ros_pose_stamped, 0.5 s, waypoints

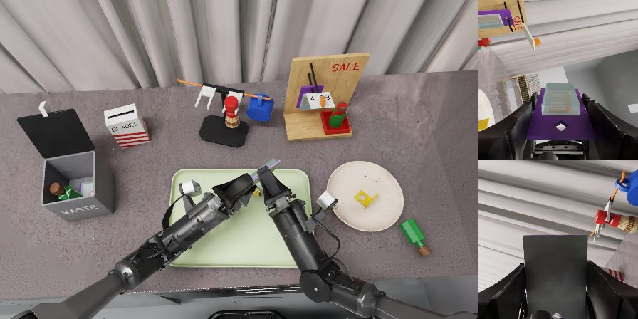R 295 -60 237, 88 41 22, 28 -10 -95, 56. L 279 -24 228, 52 -82 24, -28 10 95, 56. Camera 17 -8 848, 46 0 -89, -3 -100 -2
right_pose: {position: {x: 0.2952, y: -0.0597, z: 0.2370}, orientation: {x: -0.561, y: 0.277, z: -0.487, w: 0.609}}
right_gripper: {position: 0.0556}
left_pose: {position: {x: 0.2789, y: -0.0244, z: 0.2284}, orientation: {x: 0.604, y: 0.115, z: 0.288, w: 0.734}}
left_gripper: {position: 0.0558}

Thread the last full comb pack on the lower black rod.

right_pose: {position: {x: 0.2951, y: -0.0593, z: 0.2389}, orientation: {x: -0.561, y: 0.278, z: -0.487, w: 0.610}}
right_gripper: {position: 0.0704}
left_pose: {position: {x: 0.2777, y: -0.0247, z: 0.2292}, orientation: {x: 0.605, y: 0.116, z: 0.288, w: 0.733}}
left_gripper: {position: 0.0454}
